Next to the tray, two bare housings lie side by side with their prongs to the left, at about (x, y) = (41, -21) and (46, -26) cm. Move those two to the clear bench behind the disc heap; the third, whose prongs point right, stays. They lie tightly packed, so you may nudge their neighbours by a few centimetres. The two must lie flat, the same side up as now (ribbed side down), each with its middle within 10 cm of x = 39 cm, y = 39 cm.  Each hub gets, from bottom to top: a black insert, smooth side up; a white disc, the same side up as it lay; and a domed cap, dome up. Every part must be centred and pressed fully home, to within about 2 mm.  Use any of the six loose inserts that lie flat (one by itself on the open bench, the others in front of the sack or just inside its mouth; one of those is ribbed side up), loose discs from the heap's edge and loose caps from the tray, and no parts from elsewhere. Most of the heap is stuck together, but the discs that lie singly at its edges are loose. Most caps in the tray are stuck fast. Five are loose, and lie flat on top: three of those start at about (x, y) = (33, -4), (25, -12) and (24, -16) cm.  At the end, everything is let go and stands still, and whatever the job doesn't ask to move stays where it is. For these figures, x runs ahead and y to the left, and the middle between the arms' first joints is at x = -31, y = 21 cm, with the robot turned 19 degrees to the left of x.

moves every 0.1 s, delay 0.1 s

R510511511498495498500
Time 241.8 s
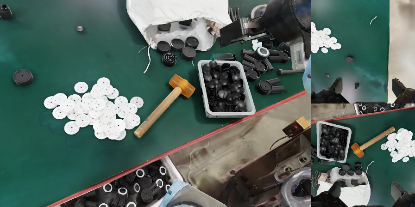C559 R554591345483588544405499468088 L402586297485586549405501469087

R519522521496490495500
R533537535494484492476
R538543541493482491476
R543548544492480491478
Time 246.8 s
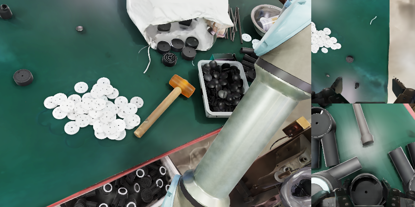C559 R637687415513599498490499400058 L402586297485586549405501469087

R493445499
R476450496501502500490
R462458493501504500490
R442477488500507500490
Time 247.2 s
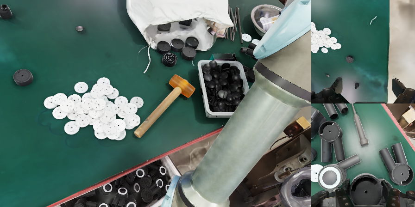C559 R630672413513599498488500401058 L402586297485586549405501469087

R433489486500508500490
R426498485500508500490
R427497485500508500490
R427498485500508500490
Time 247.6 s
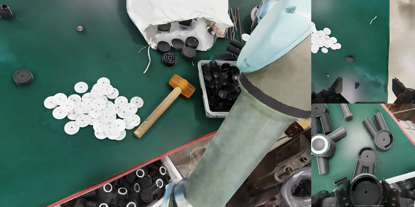C559 R601669407513599497476500403058 L402586297485586549405501469087

R427499484500508499490
R427499484500508499490
R428498485500508500490
R428499485500508500490
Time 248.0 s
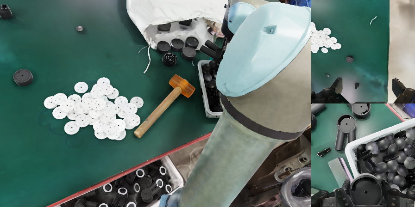C559 R577669401513599495468500405058 L402586297485586549405501469087

R427499485500508500490
R426499487500508500490
R426499490500508500490
R425499495500507500490
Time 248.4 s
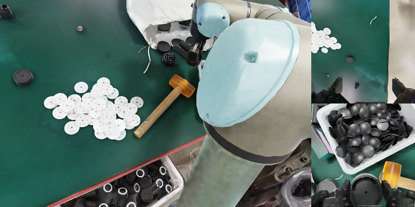C559 R551669396512599494458500409058 L402586297485586549405501469087

R425499499500507500490
R426499501500508500490
R426500501500508500490
R425500501500508500490
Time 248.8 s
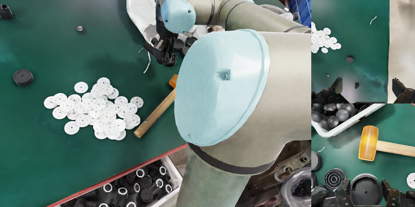C559 R523669395511599493449500414058 L402586297485586549405501469087

R425500501499508500490
R425500502499508500490
R426500502500508500490
R425501501500508500490
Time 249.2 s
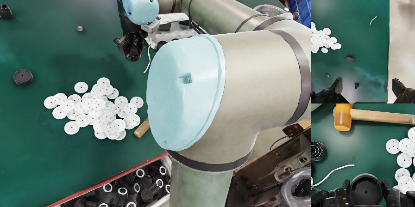C559 R492669395510599492440500420058 L402586297485586549405501469087

R425501501500508500490
R435511501500507500490
R445521501500506499490
R466537500500504499490
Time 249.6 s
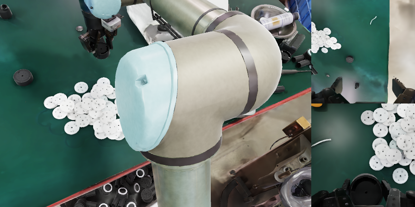C559 R471672395510599491433500426058 L402586297485586549405501469087

R477544501
R492546500
R496543500
R500530499
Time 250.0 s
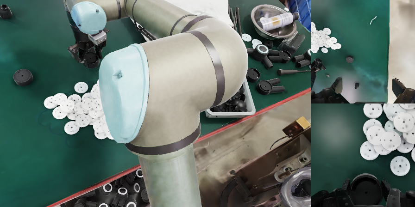C559 R465688395510599491432500427058 L402586297485586549405501469087

R500520499
R500509500
R500507500
R500503500
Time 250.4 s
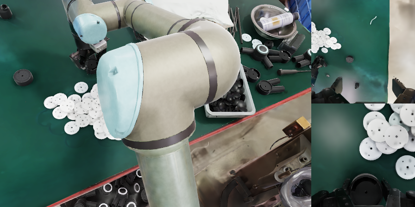C559 R466693395510599491432500427058 L402586297485586549405501469087

hold
hold
hold
R500500500499500500514
R500500500499500500508
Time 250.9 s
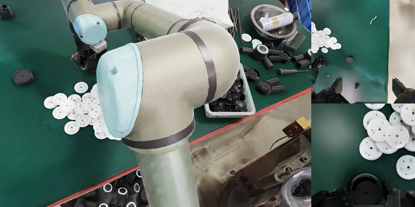C559 R466694395510599491432500427058 L402586297485586549405501469087

R500500500500500500508
hold
hold
hold
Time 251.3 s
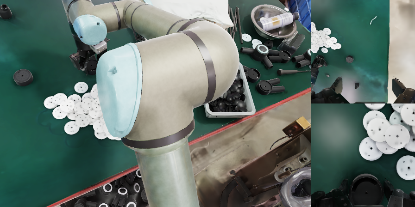C559 R466694395510599491432500427065 L402586297485586549405501469087

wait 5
R500482500
R501465500
R510450501
R520449501
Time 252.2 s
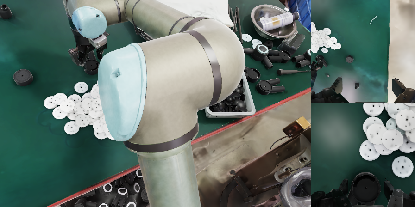C559 R467681395510599491432500427065 L402586297485586549405501469087

R542461502500498500500
R557475502500496500500
R572492503500494500500
R576497503500495500500
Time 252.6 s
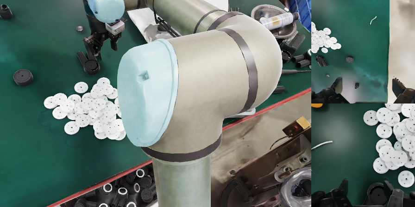C559 R488672396510599491436500423065 L402586297485586549405501469087

R579501503500495500500
R579500503500495500500
R578500503500495500500
R579501503500495500500
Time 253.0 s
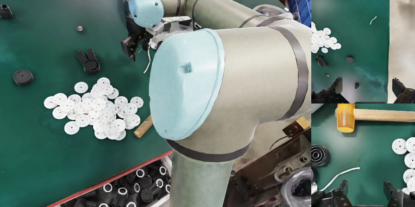C559 R517672398511599492441500420065 L402586297485586549405501469087

R579501503500496500500
R579501503500495500500
R578500502500495500500
R578501502500495500500
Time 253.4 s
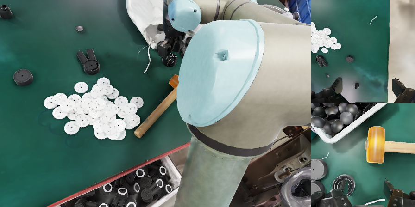C559 R546672400511599493446500416065 L402586297485586549405501469087

R578501502499496500500
R579501503499496500500
R579501503500495500500
R579501503500495500500
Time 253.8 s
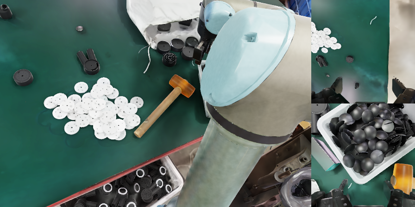C559 R571672402511599493450499414065 L402586297485586549405501469087

R578501502500495499500
R578501502500495499500
R578502503500495500500
R579502503500495500500
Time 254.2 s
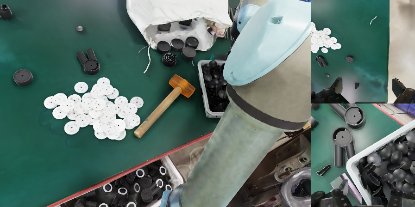C559 R604672404512599494456500410065 L402586297485586549405501469087

R570509502499496500500
R561516501499496500500
R540529500
R525537499
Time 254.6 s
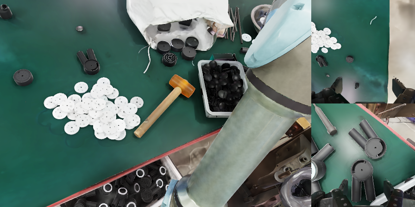C559 R624678405512599494460500408065 L402586297485586549405501469087

R508528498
R503513498
R500502499
R499502499
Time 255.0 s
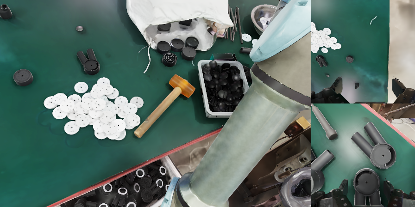C559 R625683405512599494460499408065 L402586297485586549405501469087

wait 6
R500509498500498500500
R501517497500496499500
R501523498500495499500
R502522500500495498500
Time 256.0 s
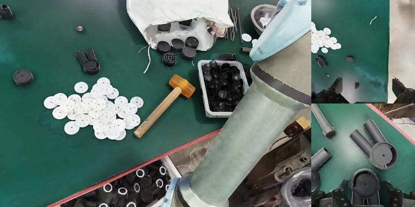C559 R625689404513599494464500407065 L402586297485586549405501469087

R501517501500497499500
R500512500
R500506500
R500503500
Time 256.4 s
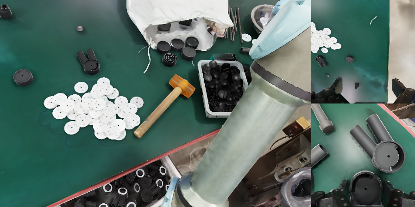C559 R625694404514599495466500406065 L402586297485586549405501469087

R501501501500500500479
R501500501500500500479
R501500501500500500481
R500500500500500500487
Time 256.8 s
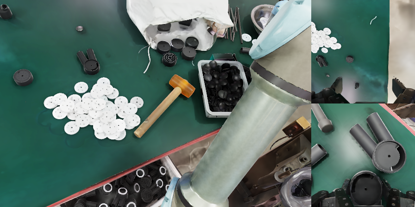C559 R625694404514599494466500406059 L402586297485586549405501469087

R500500500500500500487
R500500500500500500487
R503496501
R506492501
R512487502
R514483502
R517483503
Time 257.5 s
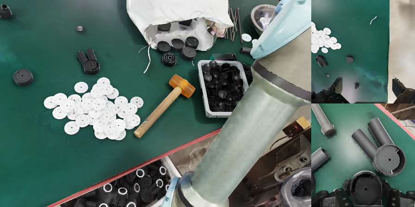C559 R629690404514599494466499406059 L402586297485586549405501469087

R518484502
R516482502
R512479501
R505470501
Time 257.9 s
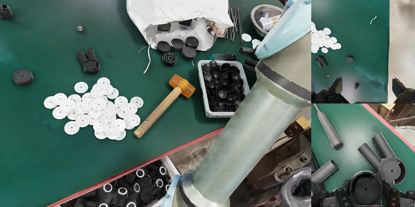C559 R634685405514599494466499406059 L402586297485586549405501469087

R502464500
R492461500
R483464501501501500490
R460477502501505500490
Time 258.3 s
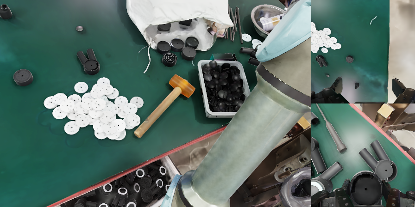C559 R630671405514599494465499406058 L402586297485586549405501469087

R444489503500509499490
R429498502500511499490
R428499502500511500490
R426498502500510500490
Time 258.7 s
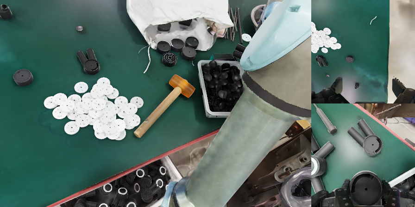C559 R606670405513599492453499412058 L402586297485586549405501469087

R426499502500510500490
R425498502500510500490
R426499502501511500490
R426498502500510500490
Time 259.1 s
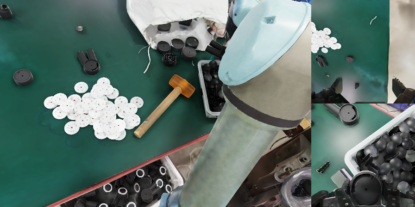C559 R582670405512599491443499418058 L402586297485586549405501469087

R426498502500510499490
R426498503500510500490
R425500503500511500490
R426499503500511500490
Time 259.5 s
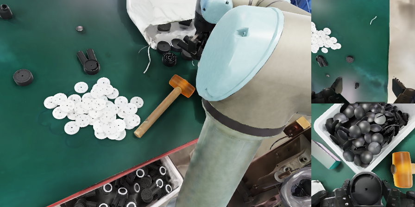C559 R551670406511599489432499427058 L402586297485586549405501469087

R425499502500510500490
R426499502501510500490
R426500502501510500490
R426500503500511500490
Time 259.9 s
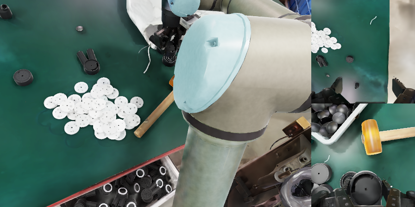C559 R527670406510599488424500435058 L402586297485586549405501469087

R426500503500510500490
R426500503500511500490
R426501502500511500490
R436510502500510500490
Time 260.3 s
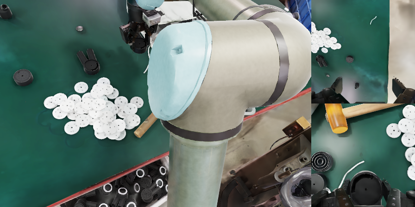C559 R500670406508599487415500447058 L402586297485586549405501469087

R446520501500508500490
R466535501500505500490
R477543501
R491545500
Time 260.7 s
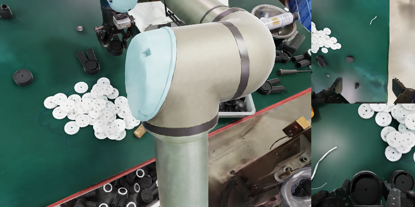C559 R484683406507599486412500453058 L402586297485586549405501469087

R495542499
R500529500
R500519500
R500509500
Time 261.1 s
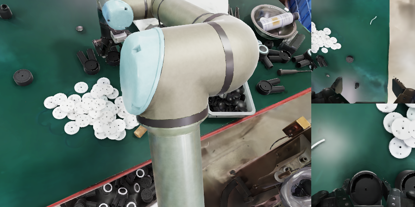C559 R484692406507599486412500453058 L402586297485586549405501469087

R500507500
R500503500
hold
hold
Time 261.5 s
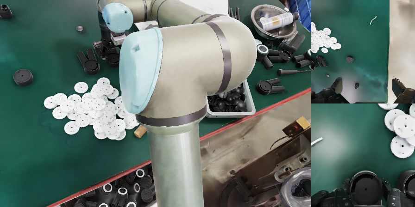C559 R484694406507599486412500453058 L402586297485586549405501469087

hold
R500500500500500500514
R500500500500500500508
R500500500500500500508
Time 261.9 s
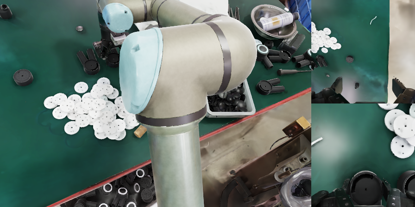C559 R484694406507599486412500453067 L402586297485586549405501469087

hold
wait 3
R505482501
R510465501
R531461506505501502500
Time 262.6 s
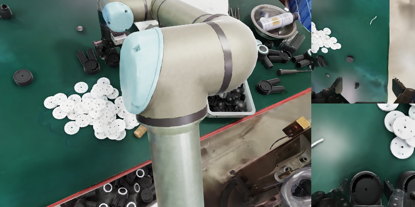C559 R485689406507599486412499453066 L402586297485586549405501469087

R549472510510503504500
R568487513514505505500
R573493513514505505500
R577498514514505505500
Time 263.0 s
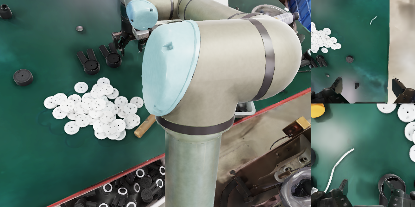C559 R510682411500600502409501458066 L402586297485586549405501469087

R577498514513504506500
R577499514513505506500
R578498514514505506500
R578498514514505505500
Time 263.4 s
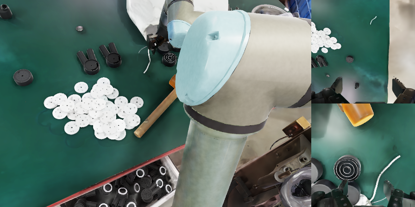C559 R535682416494598517407500464066 L402586297485586549405501469087

R578498514514505505500
R560506513510504504500
R542513512508503503500
R518512508504501501500
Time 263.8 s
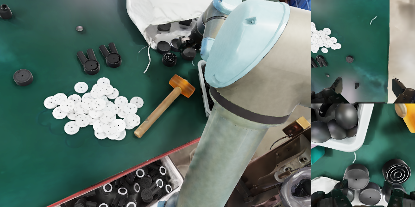C559 R558684422489594531405500468066 L402586297485586549405501469087

R508505503
hold
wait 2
R499510504
R498520509
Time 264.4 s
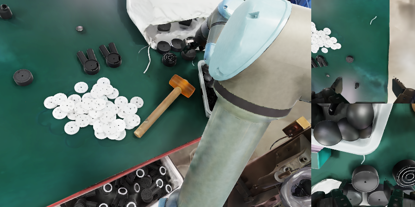C559 R559687423489594533405500469066 L402586297485586549405501469087

R498525511
R498521509
R499512505
R499506503
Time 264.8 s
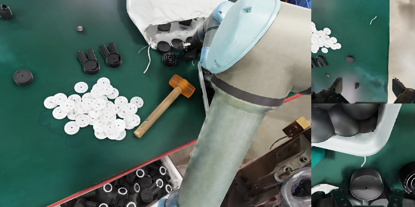C559 R559694426489594533405500469066 L402586297485586549405501469087

R500502501500500500479
R500502501500500500479
R500500501500500500481
R500500501500500500487
